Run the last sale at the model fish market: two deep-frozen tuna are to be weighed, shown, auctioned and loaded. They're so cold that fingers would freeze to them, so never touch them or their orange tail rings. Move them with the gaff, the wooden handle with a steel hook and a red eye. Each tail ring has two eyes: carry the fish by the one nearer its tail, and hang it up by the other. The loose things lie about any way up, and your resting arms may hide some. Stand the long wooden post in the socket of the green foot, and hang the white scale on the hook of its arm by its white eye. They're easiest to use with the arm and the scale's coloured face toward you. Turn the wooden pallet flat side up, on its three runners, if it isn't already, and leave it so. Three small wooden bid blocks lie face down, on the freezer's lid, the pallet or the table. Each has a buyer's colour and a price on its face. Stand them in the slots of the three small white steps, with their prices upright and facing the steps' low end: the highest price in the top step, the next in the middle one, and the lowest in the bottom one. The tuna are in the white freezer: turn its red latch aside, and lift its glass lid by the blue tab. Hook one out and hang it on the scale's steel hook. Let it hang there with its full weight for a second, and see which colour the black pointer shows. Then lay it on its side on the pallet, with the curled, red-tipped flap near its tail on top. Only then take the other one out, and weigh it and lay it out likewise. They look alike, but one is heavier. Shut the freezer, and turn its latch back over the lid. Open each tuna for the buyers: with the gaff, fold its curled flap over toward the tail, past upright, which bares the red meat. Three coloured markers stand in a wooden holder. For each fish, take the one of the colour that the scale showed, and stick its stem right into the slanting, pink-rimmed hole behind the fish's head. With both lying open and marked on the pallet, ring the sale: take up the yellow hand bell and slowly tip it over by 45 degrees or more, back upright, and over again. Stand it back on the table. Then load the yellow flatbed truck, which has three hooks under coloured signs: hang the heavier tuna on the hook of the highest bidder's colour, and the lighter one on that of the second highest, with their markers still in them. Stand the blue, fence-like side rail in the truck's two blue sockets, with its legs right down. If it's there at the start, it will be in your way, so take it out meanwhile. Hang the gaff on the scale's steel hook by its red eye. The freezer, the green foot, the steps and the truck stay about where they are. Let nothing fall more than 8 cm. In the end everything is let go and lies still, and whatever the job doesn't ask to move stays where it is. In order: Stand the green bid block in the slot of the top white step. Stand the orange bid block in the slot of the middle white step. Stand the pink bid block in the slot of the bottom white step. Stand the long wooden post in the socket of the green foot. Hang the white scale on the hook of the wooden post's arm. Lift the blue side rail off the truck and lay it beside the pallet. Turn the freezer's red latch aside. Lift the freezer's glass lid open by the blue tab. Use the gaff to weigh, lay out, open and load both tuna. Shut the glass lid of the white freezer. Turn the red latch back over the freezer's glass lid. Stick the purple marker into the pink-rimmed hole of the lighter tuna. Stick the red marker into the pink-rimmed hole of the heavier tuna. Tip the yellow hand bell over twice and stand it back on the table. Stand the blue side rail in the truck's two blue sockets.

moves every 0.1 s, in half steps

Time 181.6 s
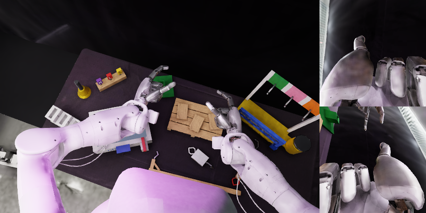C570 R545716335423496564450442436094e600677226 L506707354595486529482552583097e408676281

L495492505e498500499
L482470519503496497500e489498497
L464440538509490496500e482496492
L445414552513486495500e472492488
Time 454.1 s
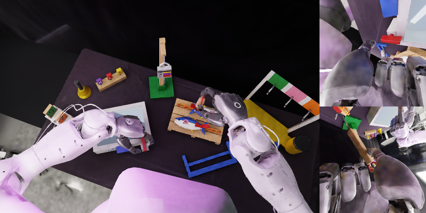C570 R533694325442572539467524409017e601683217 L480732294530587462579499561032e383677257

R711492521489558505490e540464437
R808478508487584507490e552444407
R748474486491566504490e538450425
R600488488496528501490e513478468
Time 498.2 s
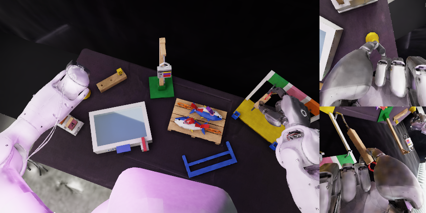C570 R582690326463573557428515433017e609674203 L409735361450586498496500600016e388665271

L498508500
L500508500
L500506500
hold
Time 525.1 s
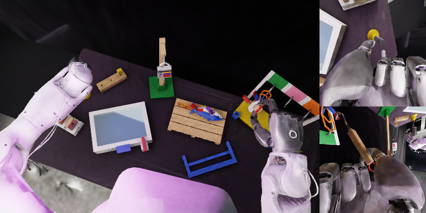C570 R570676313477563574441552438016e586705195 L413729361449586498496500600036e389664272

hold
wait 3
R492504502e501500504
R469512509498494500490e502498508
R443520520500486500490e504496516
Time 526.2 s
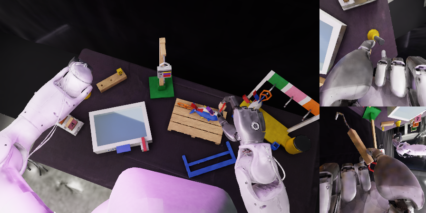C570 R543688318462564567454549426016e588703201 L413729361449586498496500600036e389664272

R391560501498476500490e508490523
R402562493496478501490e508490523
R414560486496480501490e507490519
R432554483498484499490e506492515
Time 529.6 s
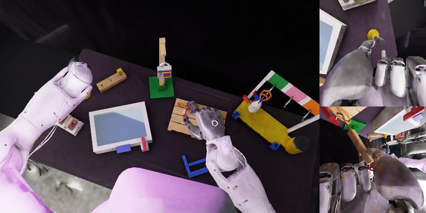C570 R520713322449566556469547417016e589700212 L413729361449586498496500600036e389664272

R500484500e510490506
R500486500
R500490500
R500496500
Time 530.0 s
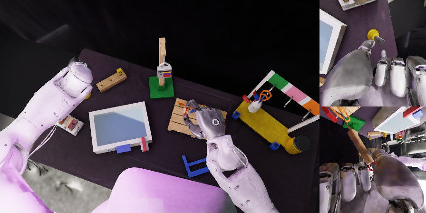C570 R520710322449566556469547417016e590699213 L413729361449586498496500600036e389664272

hold
hold
hold
R502488500
R501476498
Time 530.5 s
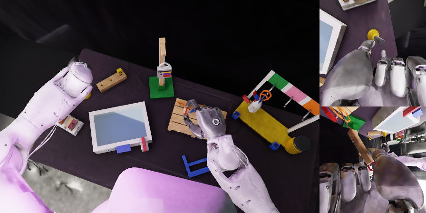C570 R520708322449566556469547417016e590699213 L413729361449586498496500600036e389664272

R501476498
R503478497502500500490
R505474497
R505478497
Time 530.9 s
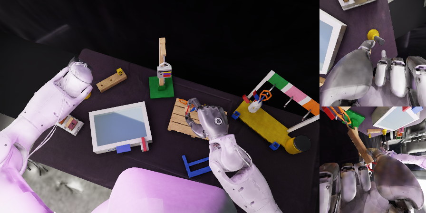C570 R521704322450565557469548418016e591698213 L413729361449586498496500600036e389664272

R505478497502500500490
R507474494
R509474494502500500490
R507482496
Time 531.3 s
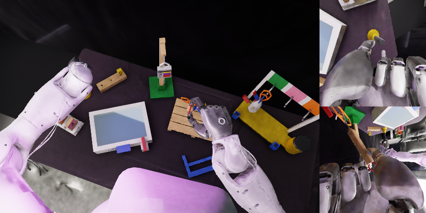C570 R522698320450565557470549418016e593696212 L413729361449586498496500600036e389664272

R509484496502500500490
R511478495e502502491
R511476493502500500490e502502491
R507484494
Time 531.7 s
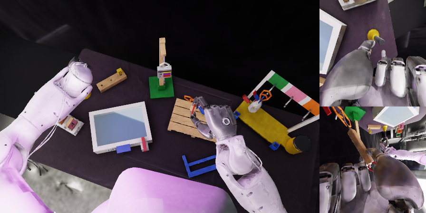C570 R524694319450564558470550419016e594695210 L413729361449586498496500600036e389664272

R511486495501500498490
R515482492
R513482493
R515482492502500500490
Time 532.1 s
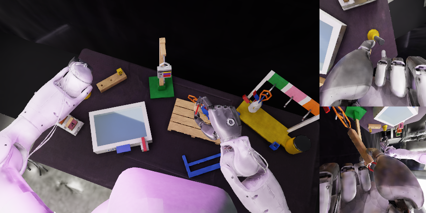C570 R527690318451564559470551419016e596694209 L413729361449586498496500600036e389664272

R517482492
R515484492502500500490
R517486492
R519486491502500500490
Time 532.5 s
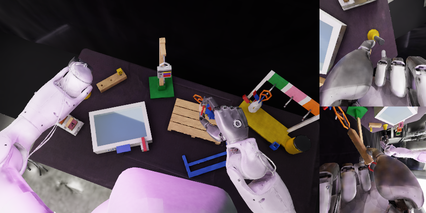C570 R531686316451563560470552420016e599691206 L413729361449586498496500600036e389664272

R517486492
R519486491502500500490
R522488490
R520490491502500500490
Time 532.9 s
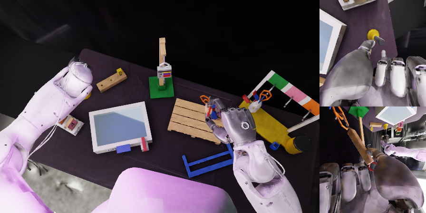C570 R535684314451563561470554421016e601688203 L413729361449586498496500600036e389664272

R519490491
R522490489502500500490
R520492491
R520494491502500500490
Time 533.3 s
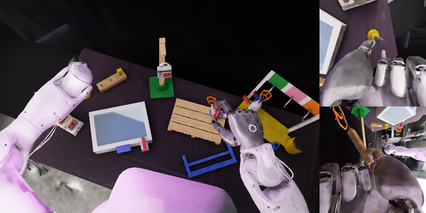C570 R539682312451562562471555422016e603685199 L413729361449586498496500600036e389664272

R524492488
R522494490502500500490
R522496490
R522496489502500500490
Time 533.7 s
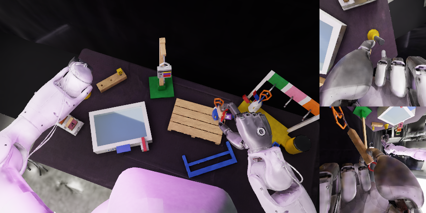C570 R544681310452561562471556422016e606682196 L413729361449586498496500600036e389664272

R520496491
R517498494
R513492495502500500490
R511486495
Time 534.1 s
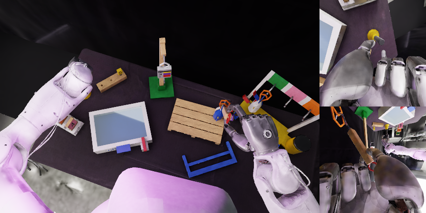C570 R548679308452561563471557423016e607679192 L413729361449586498496500600036e389664272

R507480496
R503474497
R502476500
R502476500
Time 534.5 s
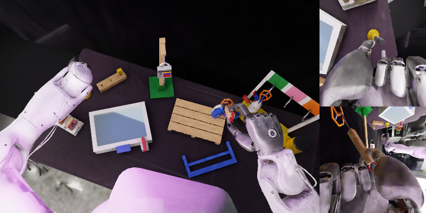C570 R549674308452561563471557423016e608677192 L413729361449586498496500600036e389664272

R500474500
R500474500
R500486500
hold
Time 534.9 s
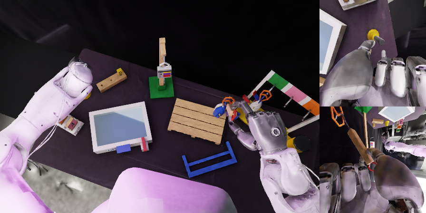C570 R549670308452561563471557423016e608676193 L413729361449586498496500600036e389664272

hold
hold
hold
hold
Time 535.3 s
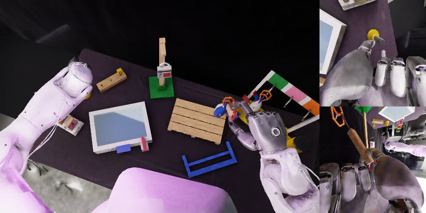C570 R549670308452561563471557423016e608676193 L413729361449586498496500600036e389664272

hold
hold
hold
hold
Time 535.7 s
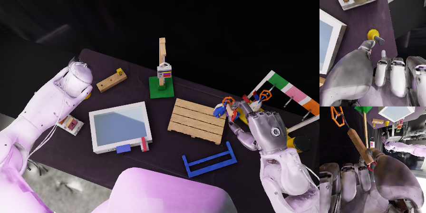C570 R549670308452561563471557423016e608676193 L413729361449586498496500600036e389664272

hold
R511500495500502500490
R523500492500504500490
R525500492500506500490
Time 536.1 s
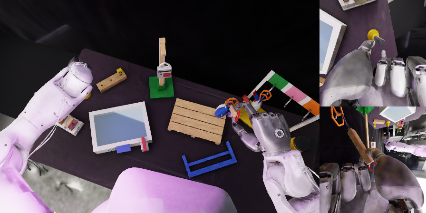C570 R552670307453561564469557424016e609674190 L413729361449586498496500600036e389664272

R524500490500506500490
R526502490498506500490
R525502492498506500490
R525500492500506500490
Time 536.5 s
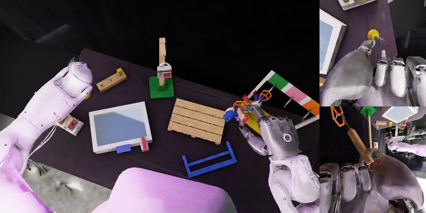C570 R557671305456561566466556425016e611668186 L413729361449586498496500600036e389664272

R527500492500506502490
R525500492499506502490
R524502490498506500490
R526502490
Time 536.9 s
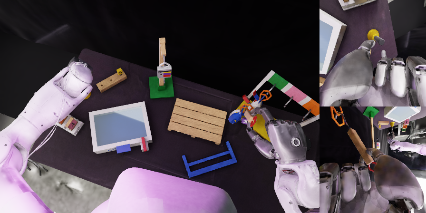C570 R563671303458561567462555426016e612660182 L413729361449586498496500600036e389664272

R525500492500506500490
R525500492500506500490
R527500492500506500490
R527500492498506500490
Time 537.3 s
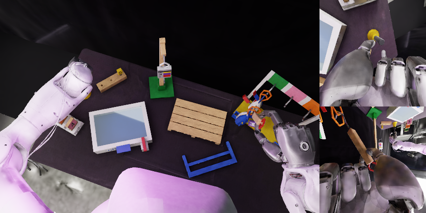C570 R569671301461561569458555428016e612650179 L413729361449586498496500600036e389664272

R524502490498506500490
R525502492500506500490
R525500492500506500490
R527500492500506500490
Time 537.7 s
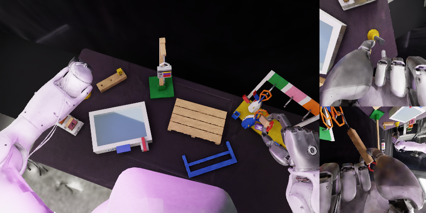C570 R574671299465562570455554429016e611641177 L413729361449586498496500600036e389664272

R527500492498506500490
R525500492
R525500492500504500490
R527500492500506502490
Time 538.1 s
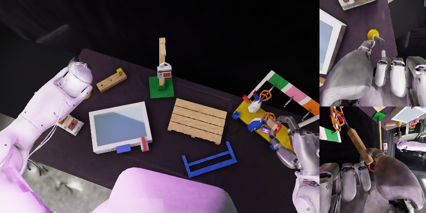C570 R580671298467562571452553430016e610635175 L413729361449586498496500600036e389664272

R526498490500506502490
R524498490500506500490
R525500492500506500490
R527500492500506500490
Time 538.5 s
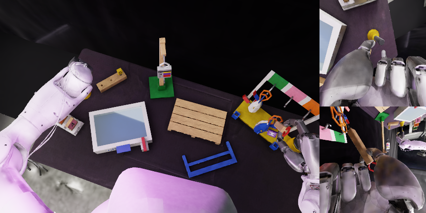C570 R585672296470562572449553433016e608630173 L413729361449586498496500600036e389664272

R525500492498506500490
R523500492498506500490e497502488
R521500493e497506488
R516498496500504500490
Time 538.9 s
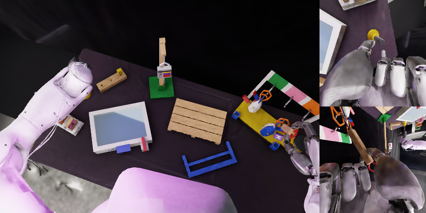C570 R590672294472563572446552434016e607629171 L413729361449586498496500600036e389664272

R516500496
R515500494500504502490
R513498495
R512498497e500508490
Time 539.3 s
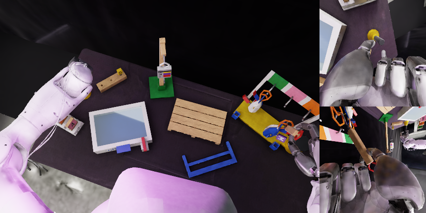C570 R593672293474563573444552435016e607628170 L413729361449586498496500600036e389664272

R512500497500504500490e500512490
R509500496
R507500496
R508500498
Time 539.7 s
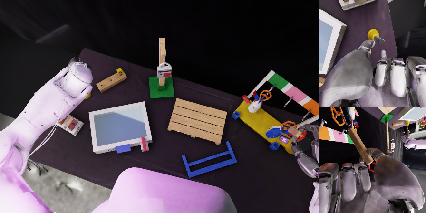C570 R594672292475563573443552436016e606629169 L413729361449586498496500600036e389664272

R508498498
R506498499500502500490
R506500499e501510494
R506500499e500512492
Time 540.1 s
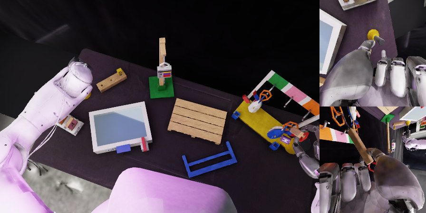C570 R596672292475563573443552436016e606630168 L413729361449586498496500600036e389664272

R506498499500502500490
R505500497
R507500496
R508500498500502502490
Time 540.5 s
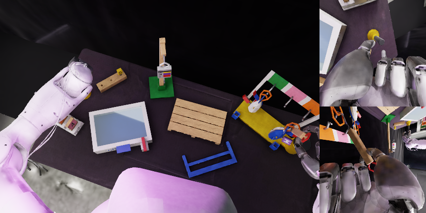C570 R597672291476563573442551437016e606630167 L413729361449586498496500600036e389664272

R506500499
R506498499500502500490e501510494
R508498498e500512492
R504500499
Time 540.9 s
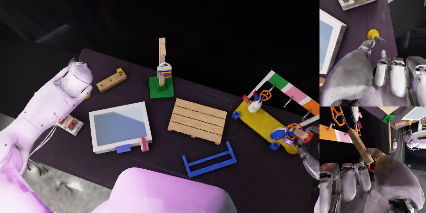C570 R599672291477563574441551437016e606631166 L413729361449586498496500600036e389664272

hold
hold
hold
hold
hold
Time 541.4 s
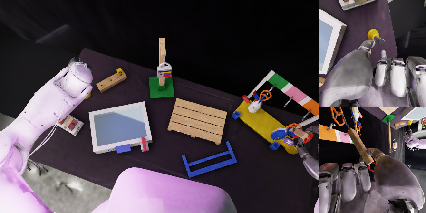C570 R599672291477563574441551437016e606632167 L413729361449586498496500600036e389664272

R504498507
R508496515
R507498513
R507500511
